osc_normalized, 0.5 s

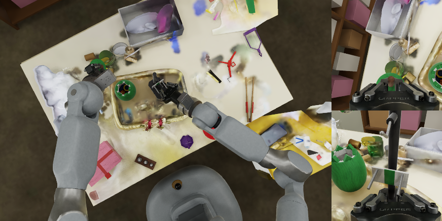R 659 -161 84, 76 31 -57, 36 -93 -3, 15. L 786 -1 238, 49 -20 -85, -87 -19 -46, 13. Camera 469 -108 1263, 5 -3 -100, -47 -88 0

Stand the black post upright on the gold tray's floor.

[-0.007, 0.045, -0.082, -0.034, -0.004, 0.029, 1.00, 0.000, 0.000, 0.000, 0.000, 0.000, 0.000, 1.00]
